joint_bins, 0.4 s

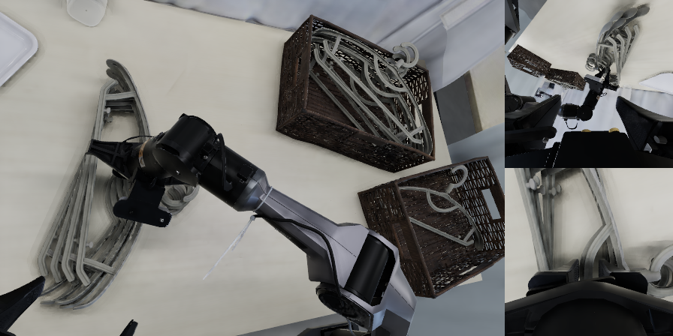R joints 50 136 -118 -2 64 -115, 339 107 64, 15 14 -98, -24 -96 -17, 25. L joints -84 21 -30 38 62 114, 133 183 246, 60 -57 -57, 50 82 -28, 99. Camera 162 206 684, 26 -45 -85, -8 -89 45

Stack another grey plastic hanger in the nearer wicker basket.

128 129 126 128 130 128 0 128 128 128 128 128 128 255
